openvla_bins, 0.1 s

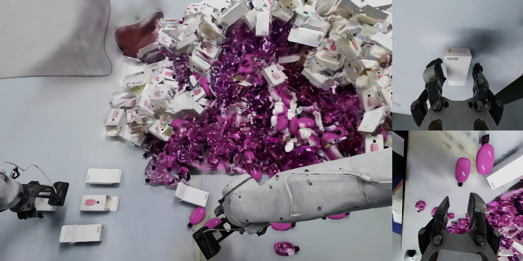R 95 260 683, -6 47 88, -57 -74 36, 44. L -501 237 755, 0 43 90, 0 90 -43, 66. Camera 805, 0 -43 -90

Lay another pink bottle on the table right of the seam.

112 128 129 131 125 116 92 128 128 128 128 128 128 142
